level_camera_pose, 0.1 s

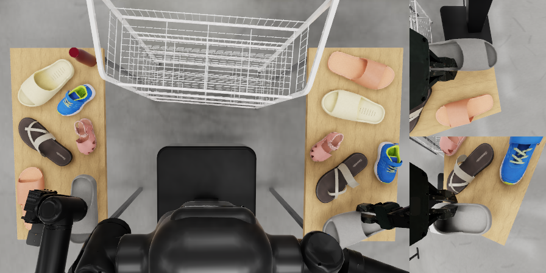R 584 1085 -357, -22 95 -24, 26 -18 -95, 6. L -528 1088 -326, -5 96 -27, -98 0 18, 7. Camera 1109, -1 100 -6, 100 1 0
R646771161478595476526482405006 L368772169495596473402500518007

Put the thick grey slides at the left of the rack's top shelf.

R646771161478595477526483405000 L368772169494596473402499518000
